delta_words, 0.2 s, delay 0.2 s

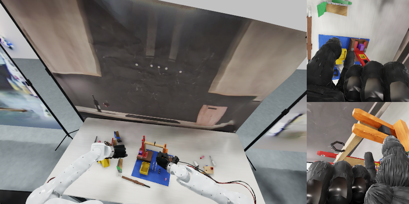R 87 1036 496, 22 57 79, 96 2 -28, 30, tips -7 -120 184, -11 -167 184, -4 -125 121, 9 -127 110, 20 -126 101. L -227 1031 467, -8 99 -13, 77 14 63, 20, tips 5 125 184, -1 163 183, 1 125 124, 13 124 111, 23 124 101. Camera 1274, 1 71 71, 100 -1 0

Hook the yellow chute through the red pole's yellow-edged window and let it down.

R tipaway 0 open 4t501499500i501501500l500500500 L left 46 down 47 away 9 cw 2 tipleft 7 close 2t500500500l500500500
